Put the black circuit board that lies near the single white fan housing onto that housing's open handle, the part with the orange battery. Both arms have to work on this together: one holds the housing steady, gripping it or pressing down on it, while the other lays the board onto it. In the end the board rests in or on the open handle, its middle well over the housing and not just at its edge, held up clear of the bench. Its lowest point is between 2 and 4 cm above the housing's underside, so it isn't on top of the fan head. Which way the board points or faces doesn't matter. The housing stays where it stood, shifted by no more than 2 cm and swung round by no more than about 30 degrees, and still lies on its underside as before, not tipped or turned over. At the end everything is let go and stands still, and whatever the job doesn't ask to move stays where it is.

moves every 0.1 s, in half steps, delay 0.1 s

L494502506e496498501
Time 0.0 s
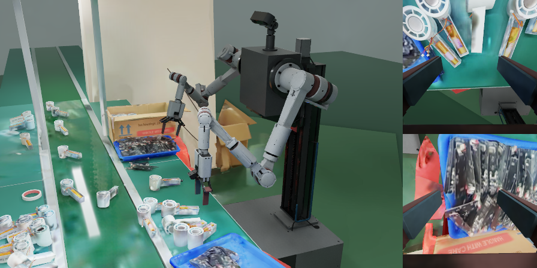C520 R457694789475596490410473466079e505664865 L502687595496600499467500594078e564669609

L478508520503500497500e488494504
R499498504 L454512539508498496500e471486509
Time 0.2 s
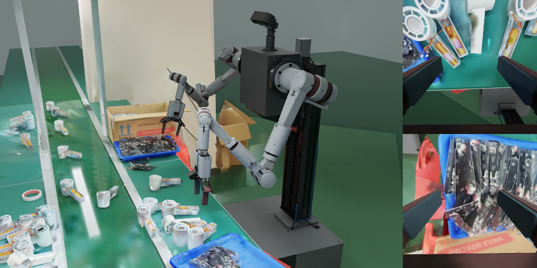C520 R457694789475596490410473466079e505664865 L502688595496600499466500594078e564669609

L431516560511496498500e460480515
L415518582515494495500e449472522
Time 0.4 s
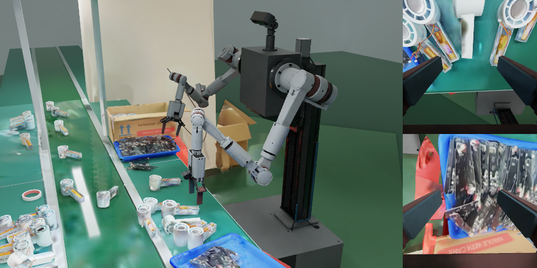C520 R457694789475596490410473466079e505664865 L494690601497600503464496593078e559667611

L410520597516492491500e439464527
L407516611514490490500e436458530
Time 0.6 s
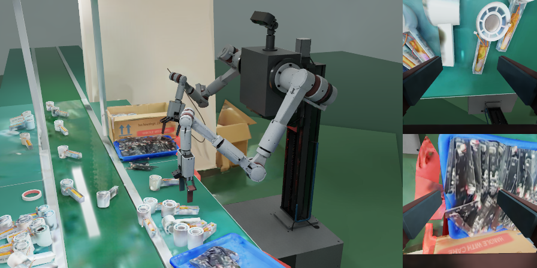C520 R457694789475596490410473466079e505664865 L484692611499600509461491591078e553663614

L410516625515488488500e432450535
L420514628513486488500e434446536
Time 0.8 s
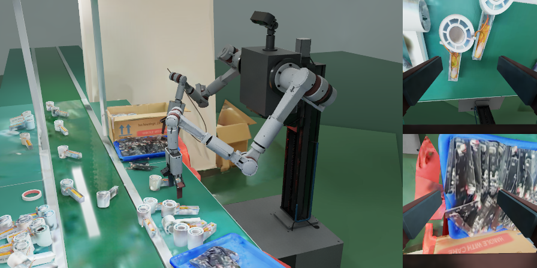C520 R457694789475596490410473466079e505664865 L474694624502599515456487589078e546659618

L427510631510484484500e435440538
L439508627508484484500e436434541
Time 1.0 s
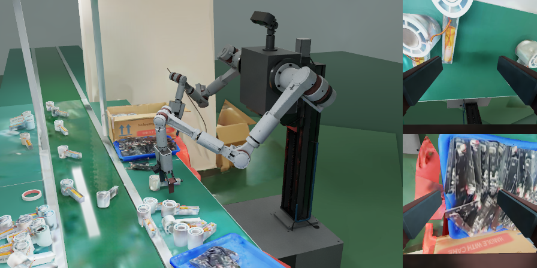C520 R457694789475596490410473466079e505664865 L465695639506598520449485585078e539653622

L454510615506482483500e445438540
L463508603502480484500e450436539
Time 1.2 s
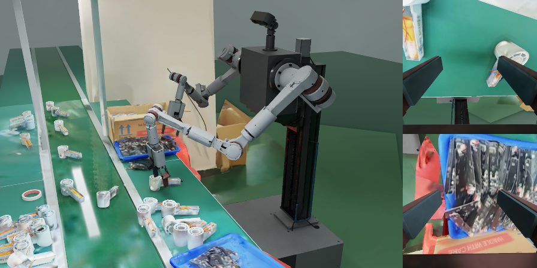C520 R457694789475596490410473466079e505664865 L458696653510597524442486580078e533646626

L473508586499480485500e457440536
L481506570498482487500e465446532
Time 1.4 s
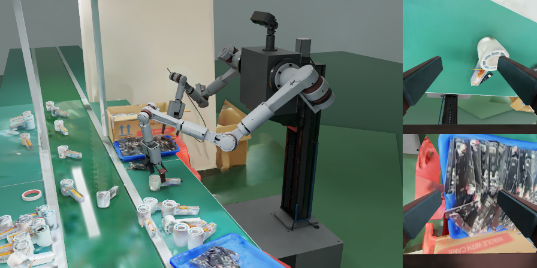C520 R457694789475596490410473466079e505664865 L454697664513596526435489575078e527639631

L489506549498484489500e473456527
L492504533497488490500e482466521
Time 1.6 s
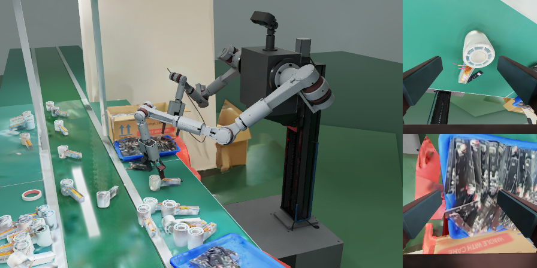C520 R457694789475596490410473466079e505664865 L452697671516595527429492570078e524634634

L498502516498494495500e490480511
Le498496499
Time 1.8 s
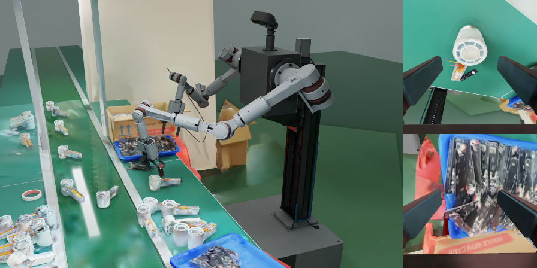C520 R457694789475596490410473466079e505664865 L451698675517595527426494567078e522631636

L503504497
L502504494
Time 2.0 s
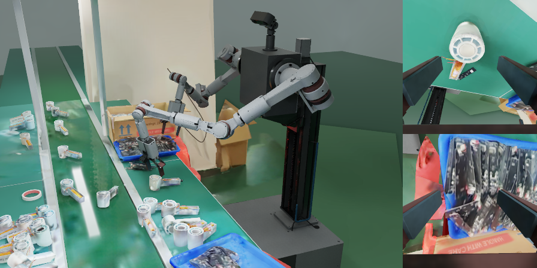C520 R457694789475596490410473466079e505664865 L451697676517595527426495567078e522630637

L504504495
L504504495
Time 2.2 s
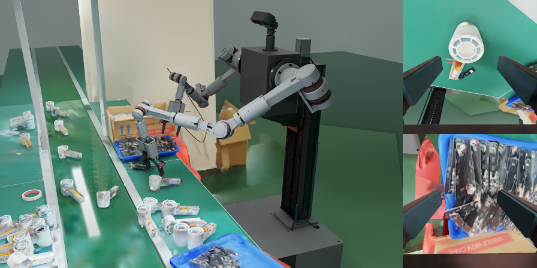C520 R457694789475596490410473466079e505664865 L451697676517595527426494567078e522630637

L502502494
L501502496
hold
R497502490500498500500e495504490
R490508462499490496500e483512464
R484516422497480490500e468520429
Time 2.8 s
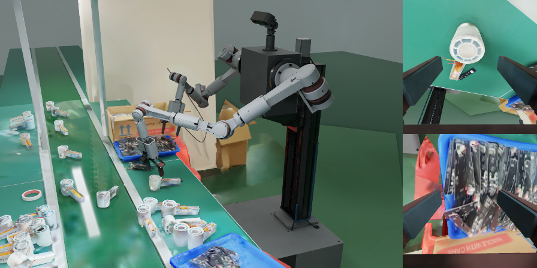C520 R457695788476596489411474464079e504665862 L451697676517595527426495567078e522630637

R479520386496472488500e458524398
R484520356496462488500e451520370
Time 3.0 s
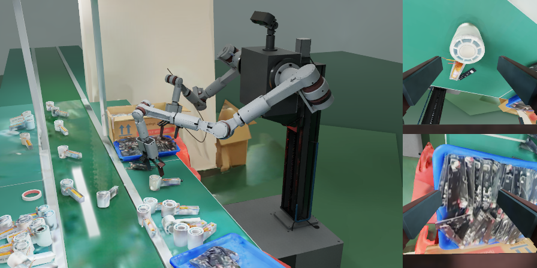C520 R455697778481597487413477456079e500667854 L451697676517595527426495567078e522630637

R491516331498454487500e447510347
R503508314502448488500e445494329
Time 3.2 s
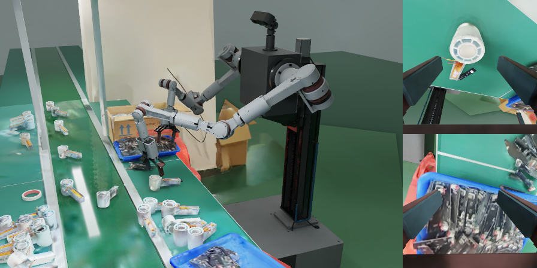C520 R453699767486598484418479447079e497669844 L451697676517595527426495567078e522630637

R516498302505440491500e451478317
R531492307508438495500e464464317
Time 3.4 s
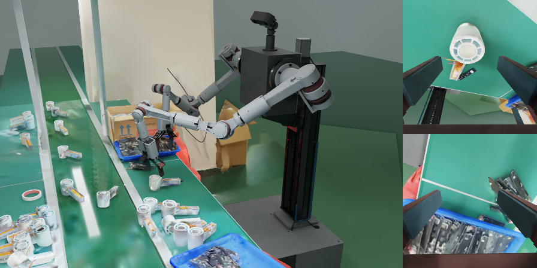C520 R454700742496598483433484427079e490668821 L451697676517595527426495567078e522630637

R542484319511438498500e474450325
R549478341513440500500e488444338
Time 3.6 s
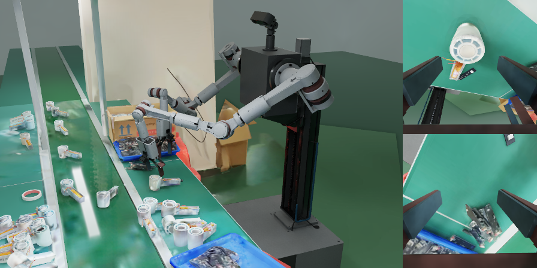C520 R457700723501599487452488413079e486664802 L451697676517595527426495567078e522630637

R546476372514446503500e498442363
R546478397513456505500e505446387
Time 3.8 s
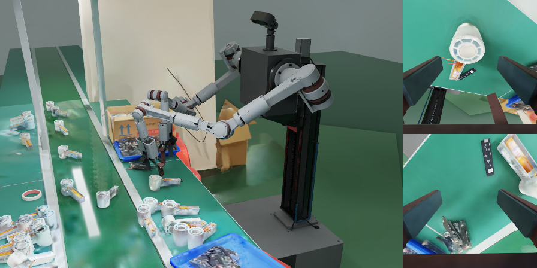C520 R462698707503600492473493404079e485658786 L451697676517595527426495567078e522630637

R535482427511468506500e508458418
R521488459508480503500e507474451
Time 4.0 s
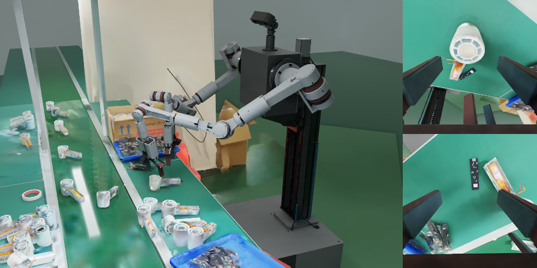C520 R466695697501600497488497401079e485653776 L451697676517595527426495567078e522630637

R510494484504492501500e503490480
hold
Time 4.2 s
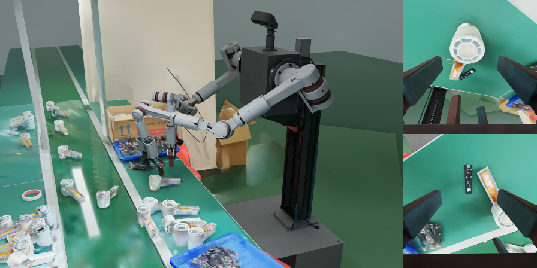C520 R468695694501600499493499400079e486651771 L451697676517595527426495567078e522630637

hold
hold
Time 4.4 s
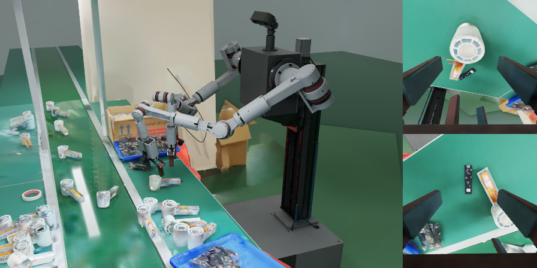C520 R468694694501600500494500400079e486650771 L451697676517595527426495567078e522630637

hold
R496502501500500500460 L501504498
R495504502500500500460 L499510496
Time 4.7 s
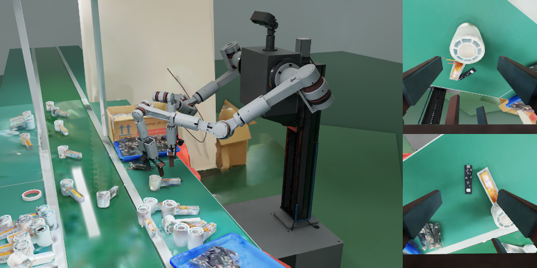C520 R468694694501600500494500400074e486650771 L451697676517595527426495567078e522630636

R495508502500500500461 L499512496
R493512502500500500481 L499512497e497490484
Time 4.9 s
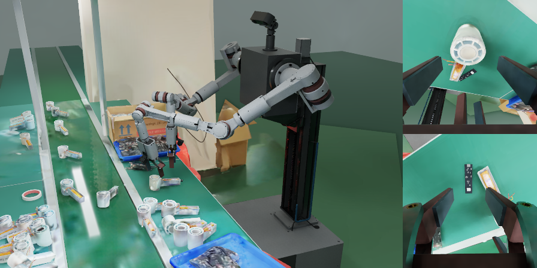C520 R468695694500600500494500400042e486650771 L451698675517595527426495567078e522630636

R495514502 L499512497e497488480
R495516502e513512500 L499512491
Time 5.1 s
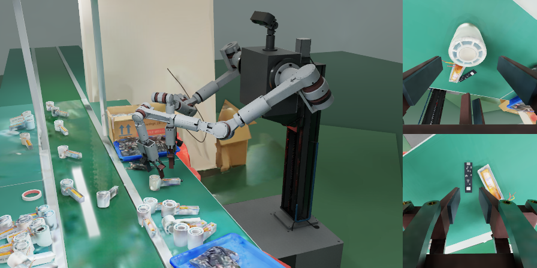C520 R467696694500600499494499400029e486651771 L451700676518595527426494567078e522630635

R495520502e515514501 L498510493
R498520499 L499510496
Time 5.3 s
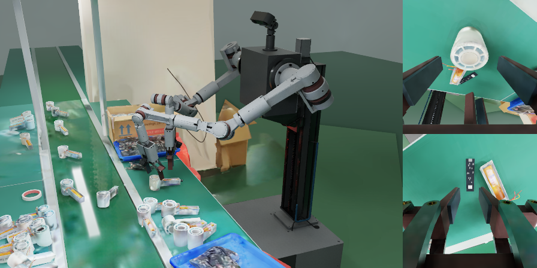C520 R466698695500600500494500400029e487652772 L451701675517595527426495567078e522629634

R496524501 L501512498
R497526503 L500512500e496490488
